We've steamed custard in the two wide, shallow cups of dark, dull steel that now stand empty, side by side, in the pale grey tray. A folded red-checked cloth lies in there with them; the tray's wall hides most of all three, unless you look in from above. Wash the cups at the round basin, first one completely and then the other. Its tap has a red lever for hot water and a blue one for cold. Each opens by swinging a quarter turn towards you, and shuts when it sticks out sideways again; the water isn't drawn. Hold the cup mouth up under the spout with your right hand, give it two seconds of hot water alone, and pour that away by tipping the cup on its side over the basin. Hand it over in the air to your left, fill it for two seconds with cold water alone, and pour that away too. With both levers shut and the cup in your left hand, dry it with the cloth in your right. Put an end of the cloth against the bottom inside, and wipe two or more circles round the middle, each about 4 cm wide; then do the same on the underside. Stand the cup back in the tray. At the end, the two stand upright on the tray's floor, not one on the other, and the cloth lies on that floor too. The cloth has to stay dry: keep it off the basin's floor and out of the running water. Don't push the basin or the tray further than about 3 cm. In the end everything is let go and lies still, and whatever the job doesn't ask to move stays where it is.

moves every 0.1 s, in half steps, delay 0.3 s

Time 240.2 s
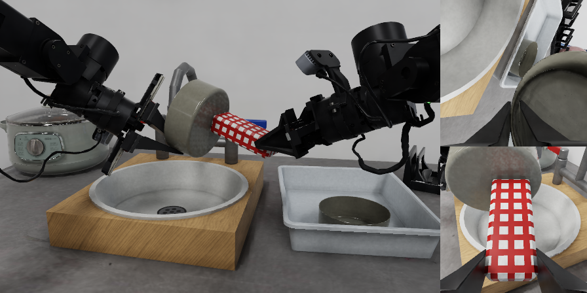C515 R516534381424541551556501583042 L486541387584552513545418535007

R464496454497506507490 L499508496
R458514457500504510490 L499506496
R463532474504502511490 L501506496
R470538489506500513490 L501504496
R484538511508498513490 L503504495
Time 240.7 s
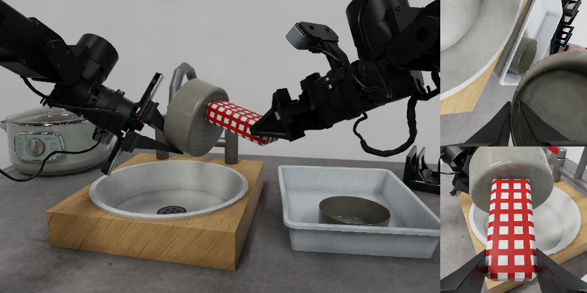C515 R513529373430544555562501578042 L486540387585552512545418536007

R492538524510494512490 L503502495
R506520537512492508490 L503500493
R516504544511490504490 L505500493
R523482541508488499490 L503500493
R527468536506488497490 L503500493
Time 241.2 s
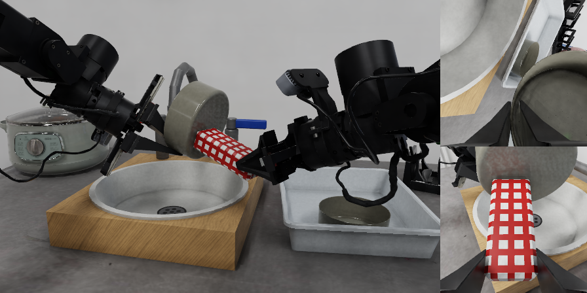C515 R510540373426538556561504579042 L486541387584553513546419536007

R522454521501492494490 L503502493
R517448507498494490490 L503502491
R506446487496498490490 L503504491
R495446470495502493490 L503504491
R481462459495506497490 L501506494
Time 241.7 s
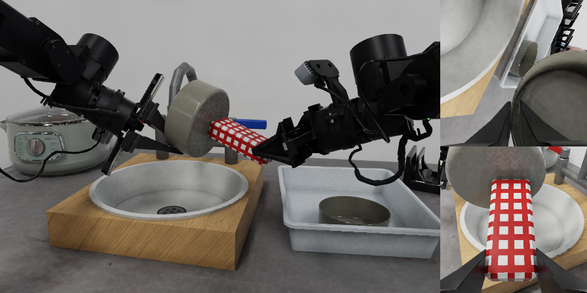C515 R516536381423539551556501583042 L486541387584553513546418535007

R469474452496506501490 L499506494
R462496456497504507490 L499508496
R458514458500504510490 L499508496
R461530472504502513490 L501506496
R467536487509500515490 L501504496
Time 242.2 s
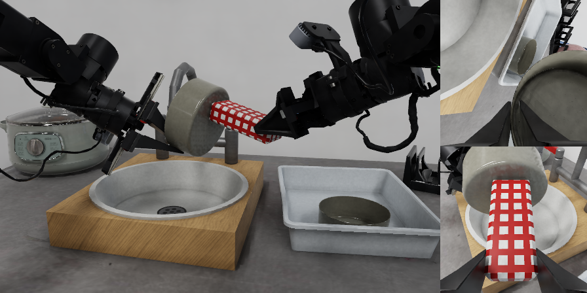C515 R515528375430545555562500579042 L487540387585552512545418536007

R482536511511496514490 L503504495
R492534526510494512490 L503504495
R506520535510490508490 L505502493
R515504542511490504490 L505500491
R523484541508490499490 L505500491
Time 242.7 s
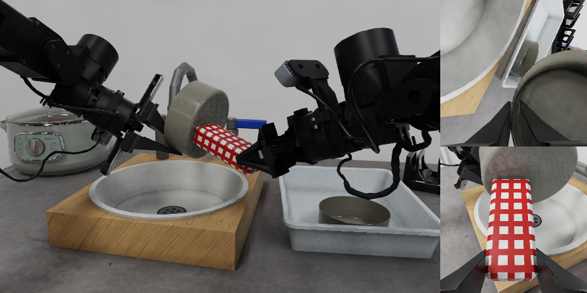C515 R510539372427539556562503578042 L486541387584553513546419536007

R527468538505490495490 L503500491
R524452522503492493490 L503500491
R517446507499494492490 L502502489
R506446485496498490490 L502504489
R495446470495500493490 L501504492
